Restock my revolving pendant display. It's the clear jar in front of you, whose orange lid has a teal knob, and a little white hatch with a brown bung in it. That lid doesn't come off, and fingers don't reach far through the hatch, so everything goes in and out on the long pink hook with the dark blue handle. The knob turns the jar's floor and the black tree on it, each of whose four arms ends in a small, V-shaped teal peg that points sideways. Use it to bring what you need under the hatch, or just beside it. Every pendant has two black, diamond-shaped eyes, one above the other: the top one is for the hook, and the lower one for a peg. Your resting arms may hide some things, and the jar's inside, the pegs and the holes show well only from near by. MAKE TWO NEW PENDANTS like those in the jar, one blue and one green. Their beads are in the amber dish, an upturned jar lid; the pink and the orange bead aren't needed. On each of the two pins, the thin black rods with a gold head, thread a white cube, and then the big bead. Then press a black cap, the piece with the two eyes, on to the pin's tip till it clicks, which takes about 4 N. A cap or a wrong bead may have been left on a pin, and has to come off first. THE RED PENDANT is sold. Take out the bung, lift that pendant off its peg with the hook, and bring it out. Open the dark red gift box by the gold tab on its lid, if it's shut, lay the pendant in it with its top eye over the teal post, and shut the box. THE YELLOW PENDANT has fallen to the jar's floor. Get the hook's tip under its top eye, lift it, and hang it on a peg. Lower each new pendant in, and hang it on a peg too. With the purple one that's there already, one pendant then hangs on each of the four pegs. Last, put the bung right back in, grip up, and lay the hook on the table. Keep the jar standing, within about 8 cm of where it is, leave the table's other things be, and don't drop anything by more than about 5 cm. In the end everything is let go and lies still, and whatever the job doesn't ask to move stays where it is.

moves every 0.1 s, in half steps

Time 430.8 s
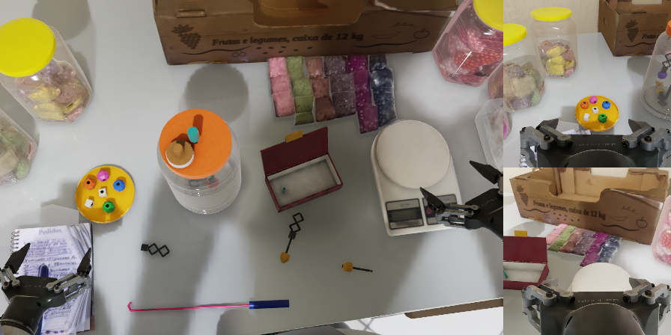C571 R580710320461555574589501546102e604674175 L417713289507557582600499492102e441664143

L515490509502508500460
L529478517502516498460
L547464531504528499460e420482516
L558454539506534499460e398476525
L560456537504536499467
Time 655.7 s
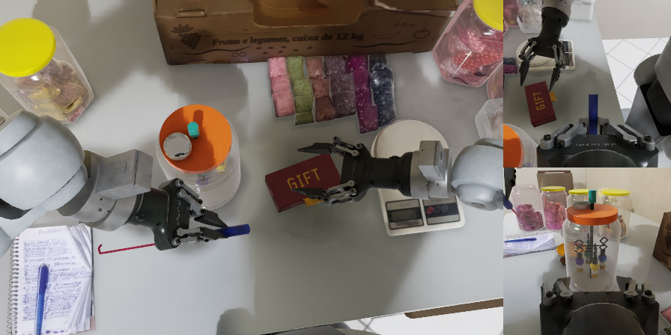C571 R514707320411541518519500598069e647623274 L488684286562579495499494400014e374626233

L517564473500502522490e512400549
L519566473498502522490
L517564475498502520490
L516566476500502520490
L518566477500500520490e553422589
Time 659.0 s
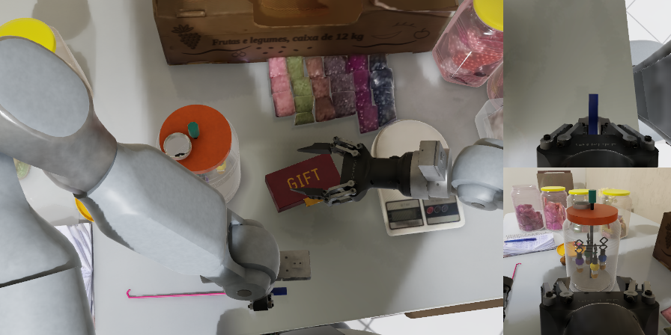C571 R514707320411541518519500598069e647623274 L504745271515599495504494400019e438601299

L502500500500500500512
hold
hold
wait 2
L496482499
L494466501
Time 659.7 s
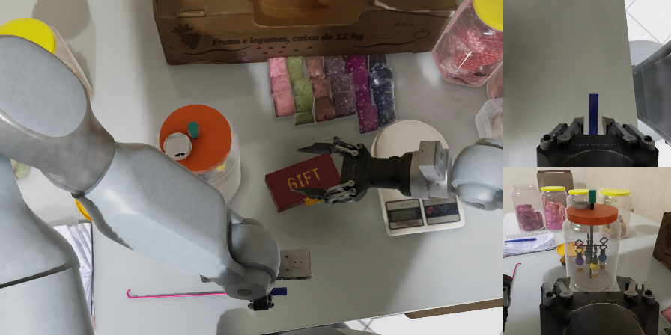C571 R514707320411541518519500598069e647623274 L503743271515599495504494400027e436600298

L484456509503496494500
L475456514504494489500
L458474517505488481500
L451490522507484475500e401480442
L442498518505482474500e394490433
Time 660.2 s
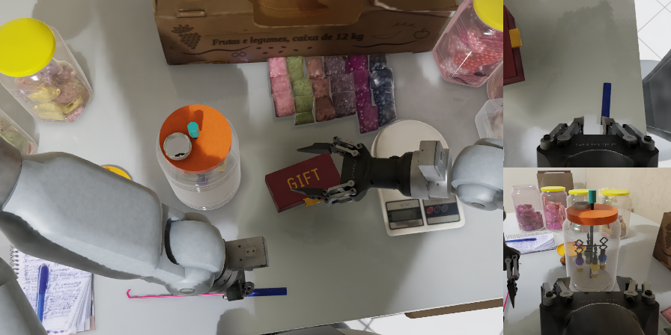C571 R514707320411541518519500598069e647623274 L495736277532595502512498401027e416593286

L441498524507482473500
L441500524507480473500
L443500524507480473500
L440500530507480475500
L435502533508478477500
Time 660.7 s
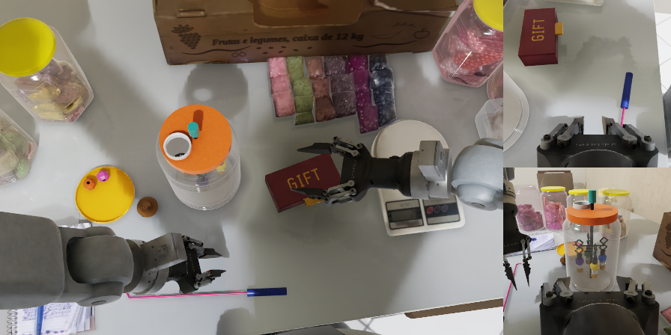C571 R514707320411541518519500598069e647623274 L482735284554583516528500404027e392595264

L433502537510478477500e425530395
L429502536510478477500e432538390
L453504526506486487500
L453504524506486489500
L444498529509482481500
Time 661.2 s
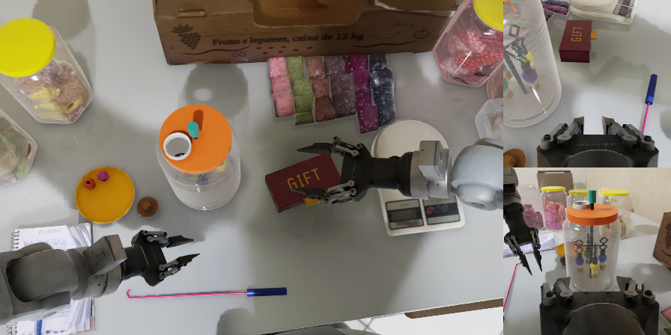C571 R514707320411541518519500598069e647623274 L469734291564570531543500410027e379602244

L443506524508484487500e469536421
L443506526508484489500e474540418
L438500532511480486500
L441506526508484489500
L443506524508484489500
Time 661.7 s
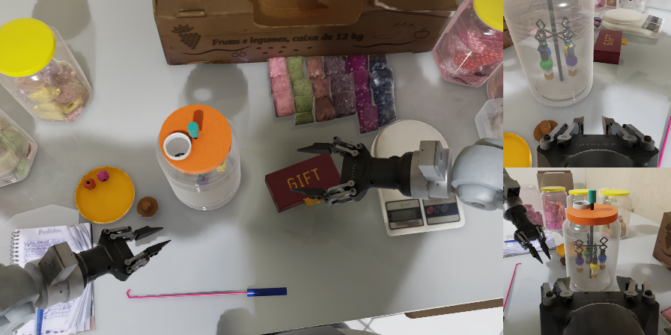C571 R514707320411541518519500598069e647623274 L456734298567559546556501417027e374611226

L442502528510482488500e490544429
L442508520508484491500e493548426
L465502516505490495500
L473500516505492497500
L473500514505492495500
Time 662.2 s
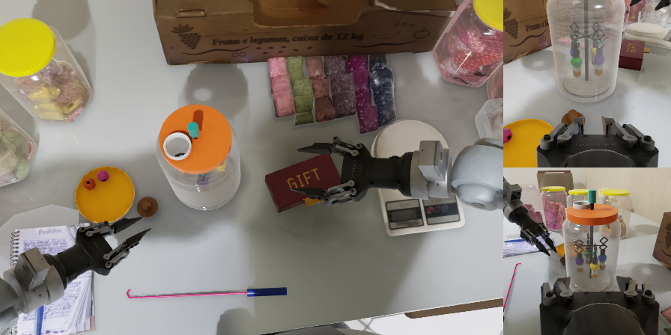C571 R514707320411541518519500598069e647623274 L446735302565551556565501424027e373618215

L472504511503492494500e500522476
L476502510503494494500e501516482
L478502508503494496500
L483502507502496498500
L484500507502496498500
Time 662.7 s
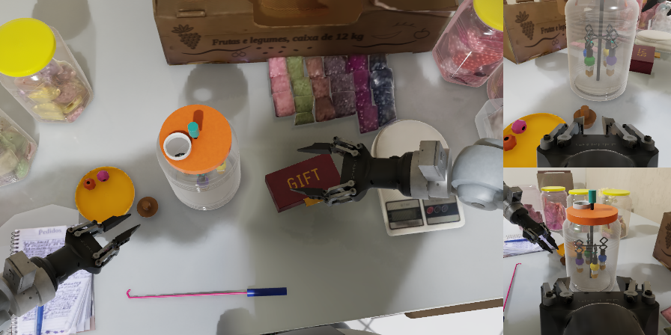C571 R514707320411541518519500598069e647623274 L441735304564547561569500427027e373621213

L486500508502496498500
L486502508
L487502506502498498500
L491500505e500504498
L496502499e500506490
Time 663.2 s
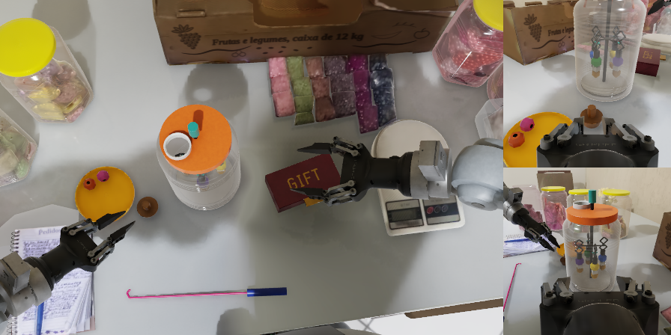C571 R514707320411541518519500598069e647623274 L439735305563545563570500429027e372621215

hold
hold
hold
L507506507
L512510514
L521514520
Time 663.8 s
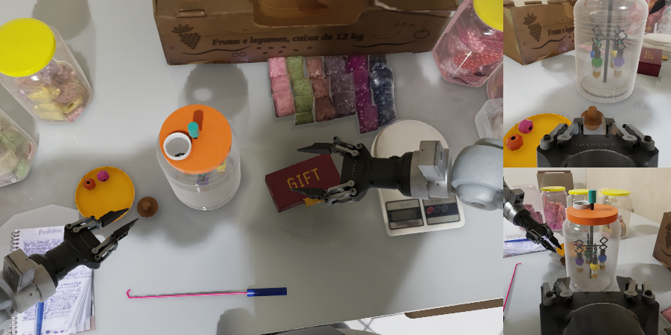C571 R514707320411541518519500598069e647623274 L440736307563545563570500429027e372620220

L524520525e502510555
L530520528e504518545
L526522527
L515514517500502500480
L505504505500502500480
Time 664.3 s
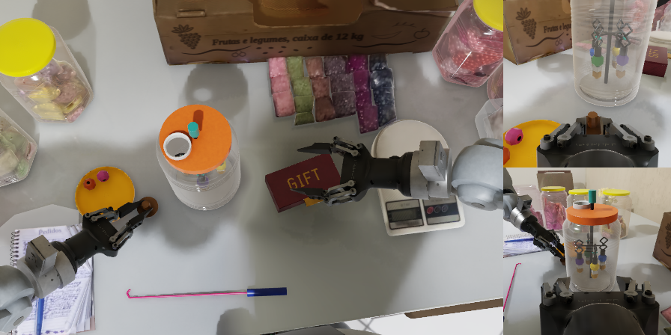C571 R514707320411541518519500598069e647623274 L446740312564545563570500429018e374623232

L498502500500500500487e499504492
L500500500500500500493
L498500500500500500493
L500500500500500500493
L500480500
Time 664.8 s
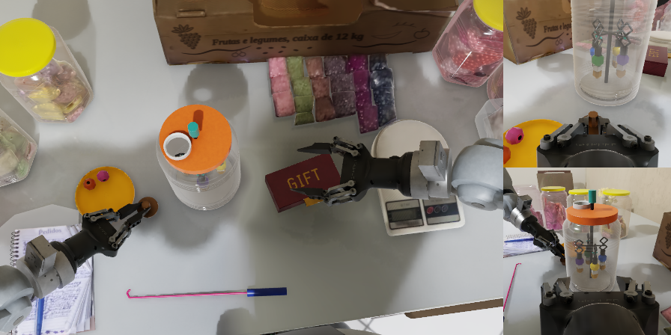C571 R514707320411541518519500598069e647623274 L446740312564545562570500428014e373623230

L500458500
L504446501
L506446501
L506466501e498508441
L504486501e501508474
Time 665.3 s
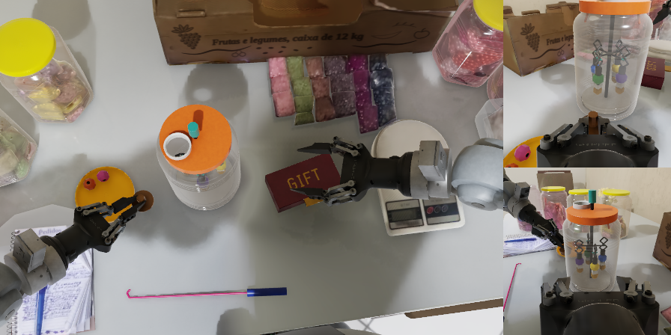C571 R514707320411541518519500598069e647623274 L446730313564545563570500429014e372622215

L502496498
hold
hold
hold
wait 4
L504476499
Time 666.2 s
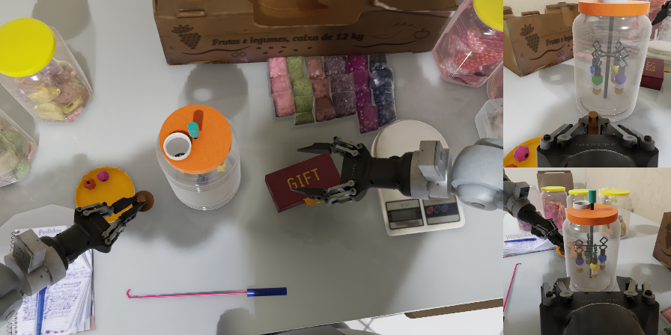C571 R514707320411541518519500598069e647623274 L446729312564545562570500428014e373623212

L508450499
L513412504
L518388503
L521376506
L524376504e524510431
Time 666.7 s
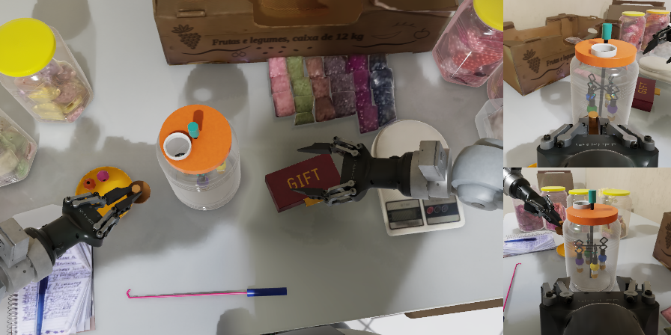C571 R514707320411541518519500598069e647623274 L449707312563546562570499429014e378630187

L522386504e518498456
L522398500
L522410504
L523416508
L537418521
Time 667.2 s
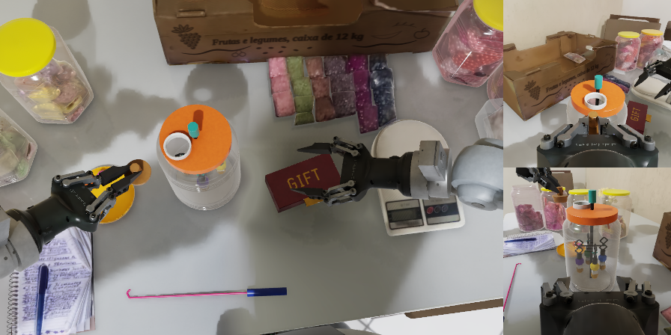C571 R514707320411541518519500598069e647623274 L454683313563545563571499429014e381631181

L549418533e478486545
L554454538e470474566
L543494534
L534508528
L524508523
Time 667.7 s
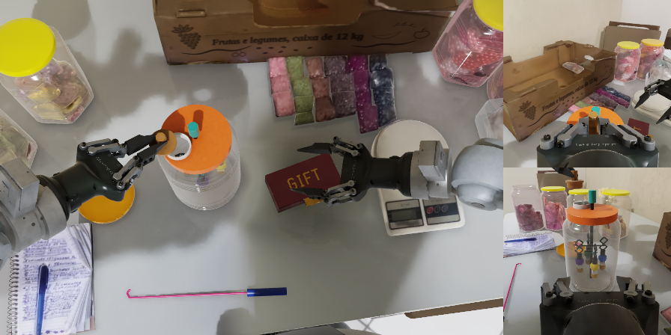C571 R514707320411541518519500598069e647623274 L464676321564545563570500429014e376627193

L519508520
L510506512
L505510507
L503514507
L501516504
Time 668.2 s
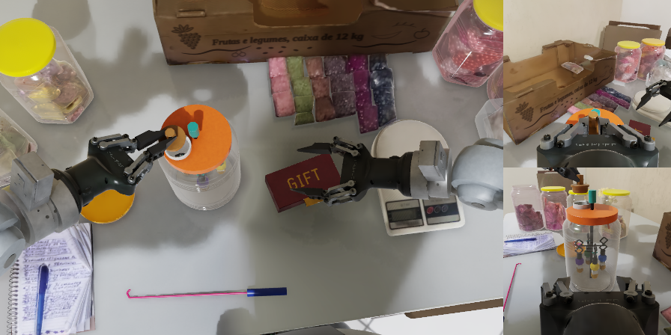C571 R514707320411541518519500598069e647623274 L467678324564545563570500428014e375626198

L501514504
L501514504
L501514504
L499514504
L499508504
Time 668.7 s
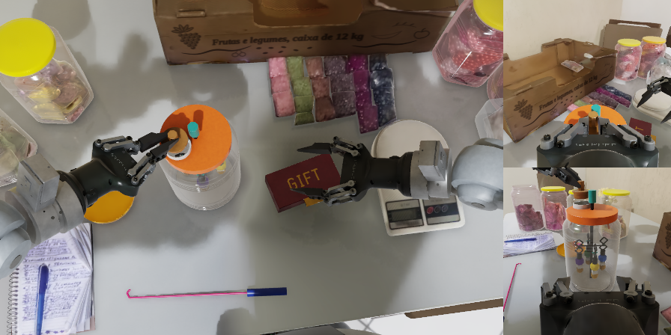C571 R514707320411541518519500598069e647623274 L467681324564545562570500428014e374625200

L500504502
hold
hold
L502504502498500502490
L503508505495500505490
L501508504
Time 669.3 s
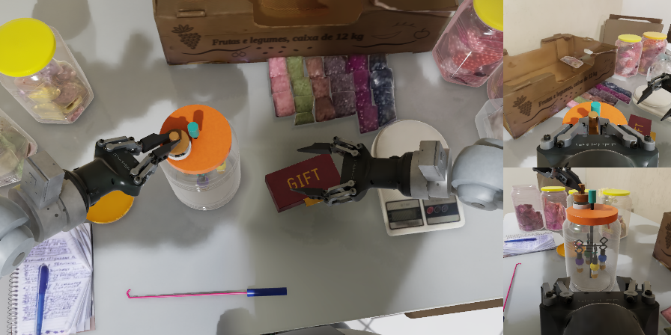C571 R514707320411541518519500598069e647623274 L468682324563547561570500428014e374625202

L499506504
L498510502
L500512500
L500514500
L500514502
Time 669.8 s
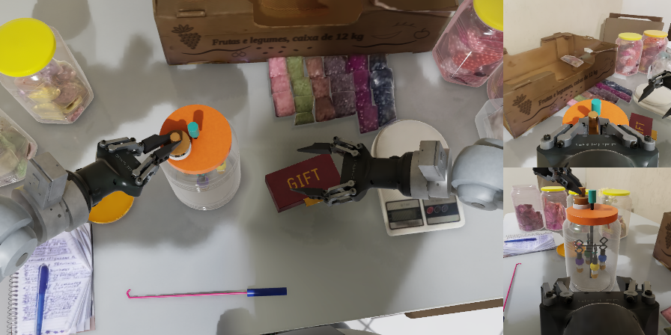C571 R514707320411541518519500598069e647623274 L468684324563547562570500428014e374625203

L500510502
L500510500
L500512500
L500514500
L500508502
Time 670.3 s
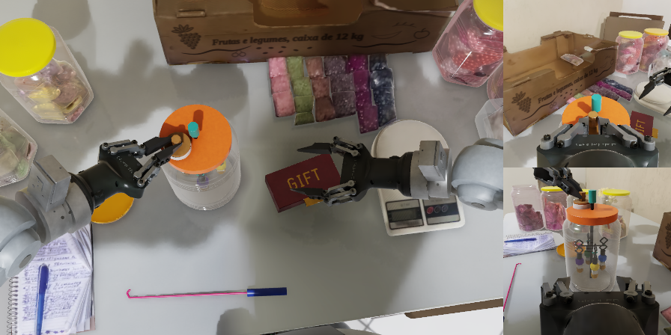C571 R514707320411541518519500598069e647623274 L468686325563547562570500428014e374624204

L500504500
L498504500
L498504500
L498504500
L498504500
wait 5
L500502500500500500517
L500502500500500500517
L500500500500500500513
